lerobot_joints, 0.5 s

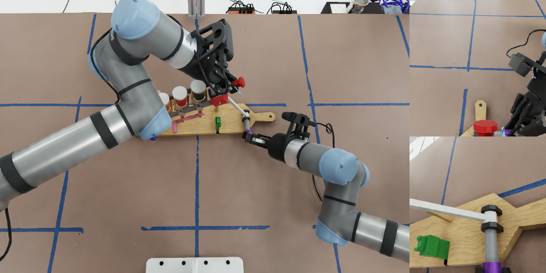R joints 25 -72 84 -19 83 83, 465 -169 33, 50 51 -70, 3 -82 -58, 24. L joints -41 -146 -69 -140 -128 3, 536 -97 223, 1 -65 -76, -100 -2 0, 18. Camera 173 -11 813, 35 -2 -94, -2 -100 2
{"right_j1.pos": 24.6, "right_j2.pos": -72.4, "right_j3.pos": 83.6, "right_j4.pos": -19.4, "right_j5.pos": 83.3, "right_j6.pos": 83.3, "right_grip.pos": 27, "left_j1.pos": -40.5, "left_j2.pos": -146.1, "left_j3.pos": -69.4, "left_j4.pos": -140.0, "left_j5.pos": -127.5, "left_j6.pos": 2.5, "left_grip.pos": 21}

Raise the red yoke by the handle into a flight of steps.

{"right_j1.pos": 24.6, "right_j2.pos": -72.4, "right_j3.pos": 83.6, "right_j4.pos": -19.4, "right_j5.pos": 83.4, "right_j6.pos": 83.3, "right_grip.pos": 0, "left_j1.pos": -40.2, "left_j2.pos": -146.7, "left_j3.pos": -69.1, "left_j4.pos": -138.0, "left_j5.pos": -127.0, "left_j6.pos": 3.6, "left_grip.pos": 0}
